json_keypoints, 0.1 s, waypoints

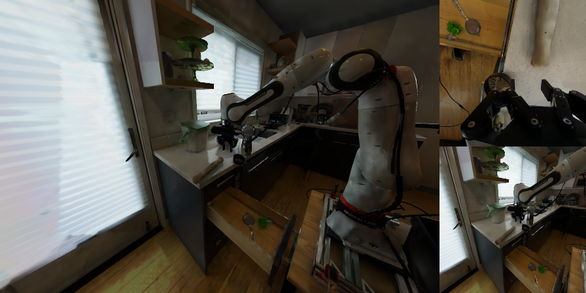R 633 62 100, 6 -11 -99, 98 21 4, 52. Camera 159 659 413, 63 -69 -36, -74 -68 1
{"arm": {"points": [625.8, 75.4, 219.2, 597.9, 54.4, 98.9, 668.2, 69.7, 101.4]}}

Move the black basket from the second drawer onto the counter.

{"arm": {"points": [607.5, 45.8, 220.4, 584.4, 21.3, 99.7, 654.8, 37.5, 104.6]}}
